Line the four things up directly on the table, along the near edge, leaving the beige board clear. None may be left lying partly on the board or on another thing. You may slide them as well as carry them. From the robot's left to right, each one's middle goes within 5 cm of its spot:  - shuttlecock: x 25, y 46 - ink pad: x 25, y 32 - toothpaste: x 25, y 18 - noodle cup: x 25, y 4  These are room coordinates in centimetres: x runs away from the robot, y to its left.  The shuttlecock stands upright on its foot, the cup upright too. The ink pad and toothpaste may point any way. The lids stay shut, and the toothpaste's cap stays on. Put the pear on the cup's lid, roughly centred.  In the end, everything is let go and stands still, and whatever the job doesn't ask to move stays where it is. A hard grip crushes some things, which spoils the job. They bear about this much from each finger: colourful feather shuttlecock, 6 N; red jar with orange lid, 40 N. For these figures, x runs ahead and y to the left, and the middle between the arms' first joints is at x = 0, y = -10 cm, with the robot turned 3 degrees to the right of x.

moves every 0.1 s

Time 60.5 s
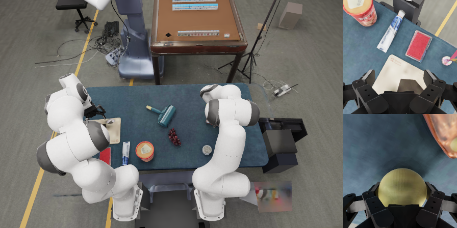C559 R571802446480594529417500444071e561664351 L384750384521593469417500444085e420640307

R485449489499495500490
R468437474499489499490
R452431458499485499490
R441430443499482499490
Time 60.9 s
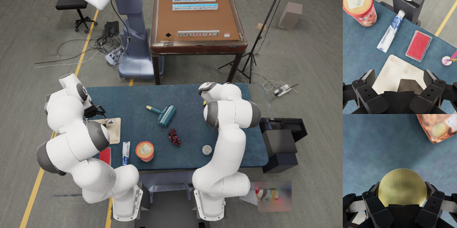C559 R565792446477593528422500437071e559659346 L384750384521593469417500444085e420640307

R436430433499480499490
R435434429499479499490
R435437427499478498490
R435446426499477498490
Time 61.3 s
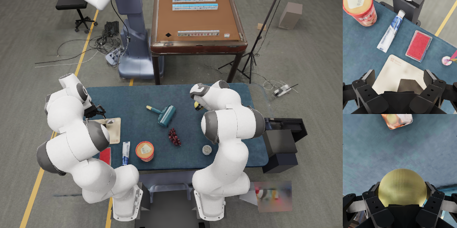C559 R543774431471593521439499421071e553646326 L384750384521593469417500444085e420640307

R434454426499477498490
R433466425500476498490
R433476425500475498490
R433484425501474497490
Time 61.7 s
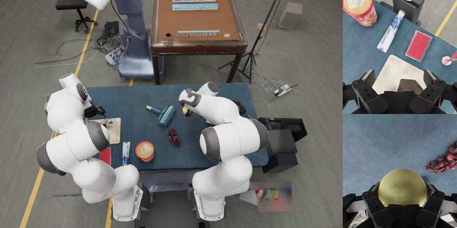C559 R521766413467593513459498409071e550641310 L384750384521593469417500444085e420640307

R434490425501474497490
R435492427501475498490
R435492428501475499490
R436491429501475500490
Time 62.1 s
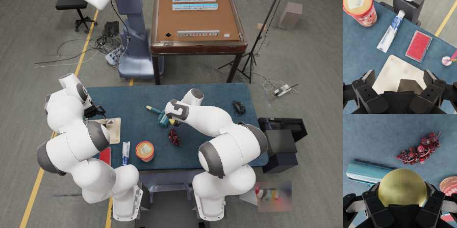C559 R499766395466594504484498401071e547639301 L384750384521593469417500444085e420640307

R436491430501475500490
R437491431501475500490
R438492432502475500490
R438492433502475500490
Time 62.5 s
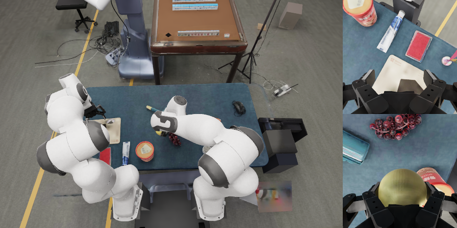C559 R480765379466594496506498400070e545639297 L384750384521593469417500444085e420640307

R439493434501475500490
R442493438501476500490
R442493443501477501490
R461500461501484501490
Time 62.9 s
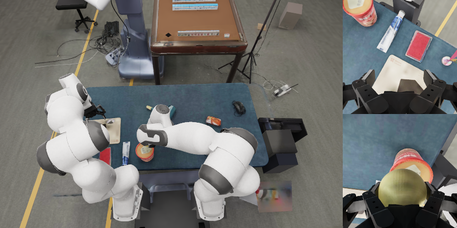C559 R458764358468594489533500406070e543639294 L384750384521593469417500444085e420640307

R478509477500490500490
R492517490499495500490
R498522498500497500490
R498524499
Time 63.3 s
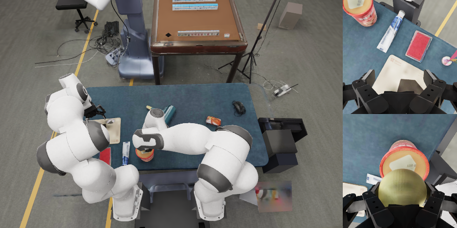C559 R454768354469594486539499408070e540640297 L384750384521593469417500444085e420640307

R496523497500497500490
R496516496
R497509496
R499503498
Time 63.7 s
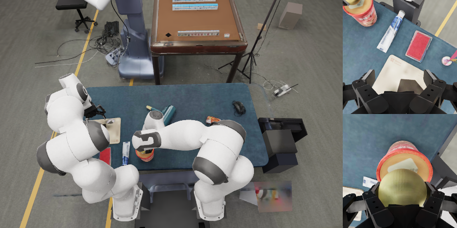C559 R453773353470594485540498409070e538641302 L384750384521593469417500444085e420640307

hold
R501498498
R501498498
R502498498
R502498498
R502498498
R502498498
R502498498
R502498498
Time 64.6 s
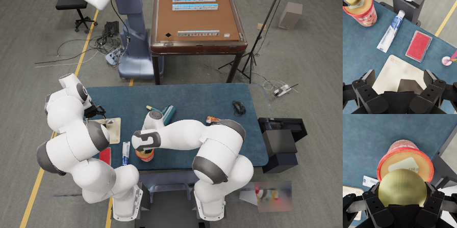C559 R452773353469594485541499409070e537641302 L384750384521593469417500444085e420640307

R503499498
R504499499
R505499499
R505499500
R505499500
R505499500
R505499500
R505499500
R505499499
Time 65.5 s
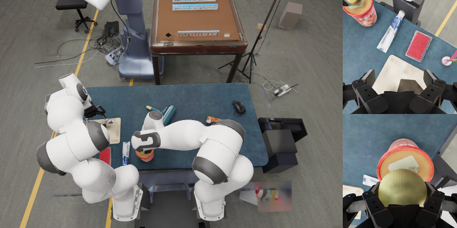C559 R452773353469594485541499409070e537641302 L384750384521593469417500444085e420640307

R505499499
R505499499
R504499499
R504498499
R503498499
R503498499
R502501498
R502504497
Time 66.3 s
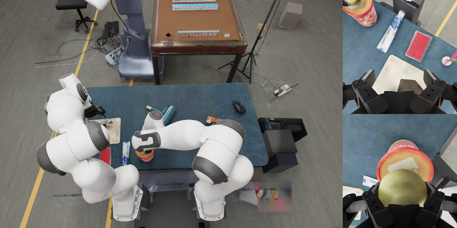C559 R452773353469594485541499409070e537641302 L384750384521593469417500444085e420640307

R501507496
R501509495
R500508496
R500507498
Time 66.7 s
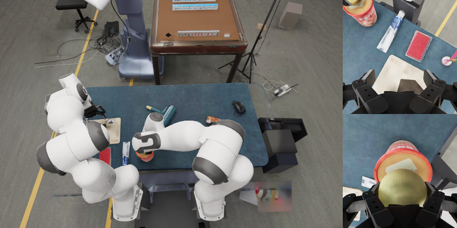C559 R453774352469594486541500409070e537641302 L384750384521593469417500444085e420640307

R499505499
R499505500
R499505500500501500515
R499505500500501500515
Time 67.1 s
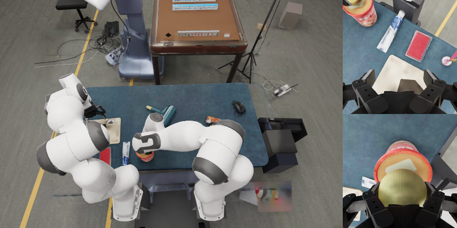C559 R453774352469594486541500409073e537641302 L384750384521593469417500444085e420640307

R499505499500500500515
R498504499499500500509
R498504498
R498504499
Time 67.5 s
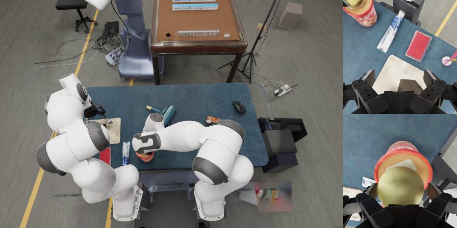C559 R453775352469594487540500408085e537641302 L384750384521593469417500444085e420640307

R498504499
R498504499
R498504499
R498504499
R498504499
R501496500
R504487501
R507476503
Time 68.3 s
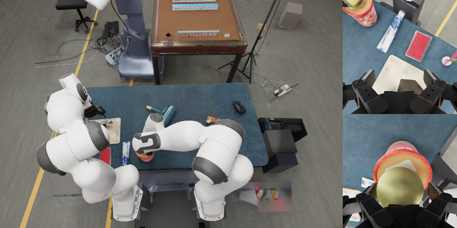C559 R453775352469594486540500408085e538641301 L384750384521593469417500444085e420640307

R510465505
R516448507
R522436509
R526424510
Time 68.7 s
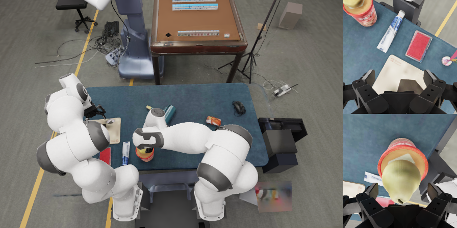C559 R454764353467593484541498409085e542640295 L384750384521593469417500444085e420640307

R529419510
R528425507503501497500
R525434505502502497500
R521457503502502496500
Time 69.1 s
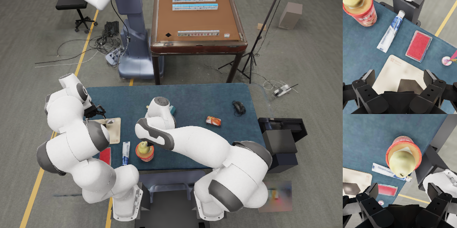C559 R458744355465592484542500409085e550639282 L384750384521593469417500444085e420640307

R517477502501502495500
R515491502501502495500
R514497502500501495500
R513498502500501495500
R513498502500501495500
R513498503501501495500
R513498503501502495500
R513498503501502495500
R513498503501502495500
R513498503501502495500
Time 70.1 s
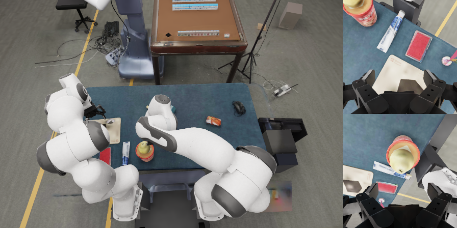C559 R459741355465593485542501409085e552640279 L384750384521593469417500444085e420640307

R513498503501502495500
R511497502500501496500
R508496501
R504495500
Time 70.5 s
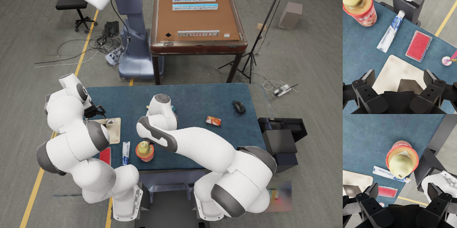C559 R462741356468594485541499409085e552640279 L384750384521593469417500444085e420640307

R502495499
R501495499
R501495499
R501496499
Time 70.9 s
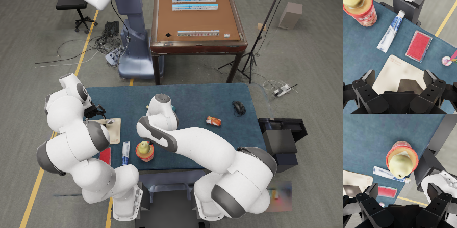C559 R462741356469594485541499409085e552640278 L384750384521593469417500444085e420640307

R501497499
R501498500
R501498500
R501498500
R501498500
R500498500
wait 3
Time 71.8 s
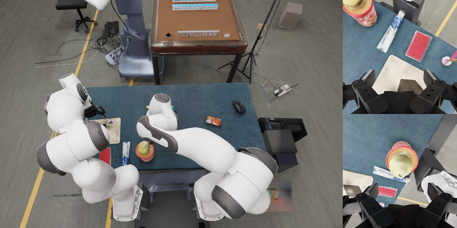C559 R462740356469594486541500409085e552640278 L384750384521593469417500444085e420640307

hold
hold
hold
hold
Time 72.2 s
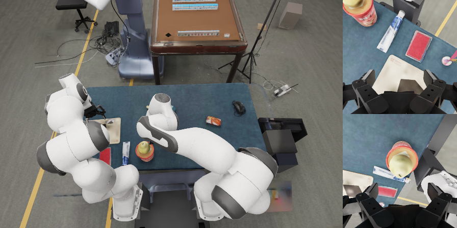C559 R462740356469594486541500409085e552640278 L384750384521593469417500444085e420640307

hold
hold
hold
hold
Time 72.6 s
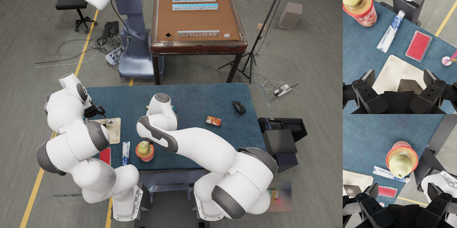C559 R462740356469594486541500409085e552640278 L384750384521593469417500444085e420640307

done
